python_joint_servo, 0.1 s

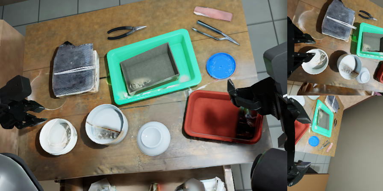R joints 25 -9 -25 -152 11 69 51, 363 -324 220, 78 24 -57, 29 -96 0, 107. L joints -16 62 -39 -124 2 58 -60, 368 257 98, 7 -30 -95, -96 -27 1, 30. Camera 119 -219 848, 33 20 -92, -7 -97 -23
right.servo_j([0.441, -0.159, -0.438, -2.653, 0.192, 1.199, 0.893])
right.gripper.move(0.107)
left.servo_j([-0.288, 1.090, -0.679, -2.156, 0.041, 1.014, -1.045])
left.gripper.move(0.030)

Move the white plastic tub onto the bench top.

left.servo_j([-0.375, 1.083, -0.785, -2.118, -0.019, 0.988, -1.130])
left.gripper.move(0.028)
